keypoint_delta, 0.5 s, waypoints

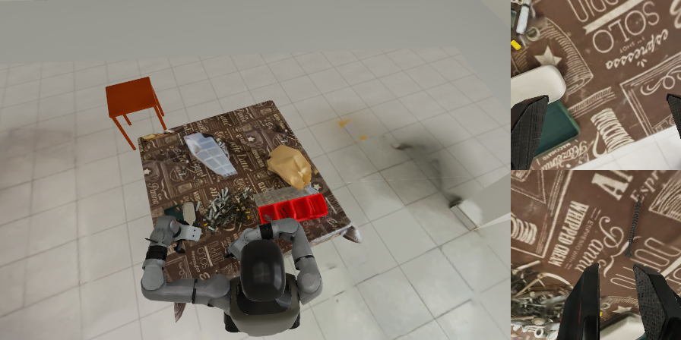R -86 1053 269, -18 97 15, -67 -1 -74, 22. L -266 997 294, 17 98 -2, -11 0 -99, 81. Camera 1126, 0 85 53, 100 0 0

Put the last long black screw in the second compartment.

R480518488502499505497499497 L500500500499500496500499505
